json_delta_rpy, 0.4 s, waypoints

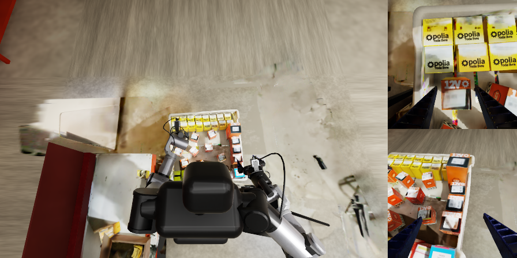R 244 -304 257, 78 24 -57, 28 -96 -3, 103. L 460 131 108, 50 3 -87, 8 -100 1, 68. Camera 71 9 1450, 30 1 -95, 0 -100 -1

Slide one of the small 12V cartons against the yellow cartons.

{"left": {"position": {"x": -0.1, "y": 0.2, "z": -35.1}, "rotation": {"roll": 0.2, "pitch": 0.0, "yaw": -0.2}, "grip": 0.61}}
